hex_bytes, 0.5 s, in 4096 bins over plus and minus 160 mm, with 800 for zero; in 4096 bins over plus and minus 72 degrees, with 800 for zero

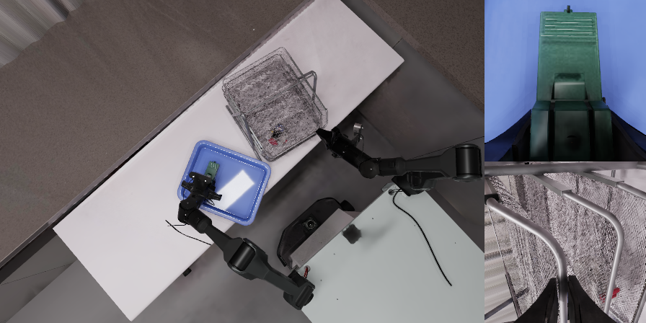R 284 1126 272, -62 44 65, 24 90 -37, 8. L -138 1269 104, 21 83 52, 93 -1 -36, 43. Camera 1288, 0 99 14, 100 0 0

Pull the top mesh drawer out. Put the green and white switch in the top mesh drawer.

7A790C6107FB8007F1FFF8E580F7088118107FFFFF
